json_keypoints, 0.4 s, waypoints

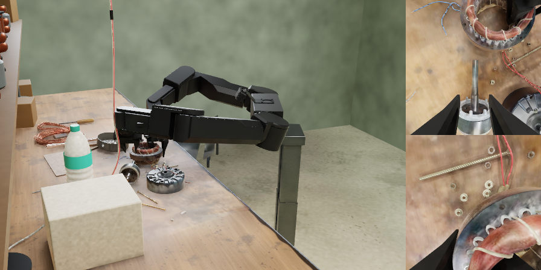R 545 51 30, -7 19 -98, 94 33 0, 35. L 625 205 113, 3 -38 -93, -100 -8 0, 36. Base. Camera 255 1788 756, 6 -94 -34, -100 -6 0
{"right": {"points": [553.0, 28.7, 147.1, 518.6, 42.2, 29.7, 570.6, 60.3, 29.4]}, "left": {"points": [621.4, 249.9, 224.5, 597.1, 202.4, 113.4, 653.3, 207.1, 113.4]}, "base": [0.0, 0.0, 0.000]}

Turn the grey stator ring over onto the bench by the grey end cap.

{"right": {"points": [551.0, 27.7, 152.4, 530.0, 44.7, 35.1, 548.9, 51.2, 34.3]}, "left": {"points": [605.6, 273.0, 235.1, 590.3, 193.4, 140.3, 657.1, 205.0, 144.1]}, "base": [0.0, 0.0, 0.001]}
